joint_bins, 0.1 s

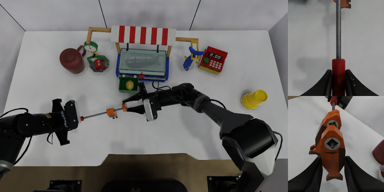R joints 26 119 -69 -88 -62 15, 309 59 96, -9 95 -30, 84 23 49, 28. L joints -2 71 -48 -19 56 85, 252 237 117, 24 -29 -93, -96 -23 -18, 16. Camera 127 2 757, 31 -1 -95, -2 -100 0

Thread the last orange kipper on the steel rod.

130 129 127 129 129 128 55 128 128 128 128 128 128 0
